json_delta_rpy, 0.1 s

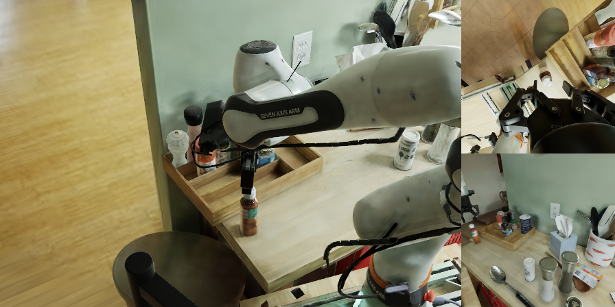R 263 245 172, 2 4 -100, 93 -36 0, 68. Camera -539 495 984, 73 -19 -66, -26 -97 -1

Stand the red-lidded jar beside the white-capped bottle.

{"arm": {"position": {"x": 13.3, "y": 3.1, "z": -2.1}, "rotation": {"roll": 1.2, "pitch": -0.3, "yaw": 0.1}, "grip": 0.76}}
